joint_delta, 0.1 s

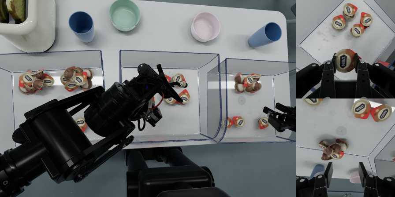R joints 71 -83 -16 123 -76 18 -20, 299 -321 158, 49 14 -86, -22 97 3, 49. L joints -79 40 2 -100 72 -47 10, 338 107 157, 12 -36 -93, -75 -65 16, 35. Camera 302 195 709, 7 -16 -98, -3 -99 16

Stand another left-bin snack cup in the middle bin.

R431513450459509387473501 L499331577635493518516489
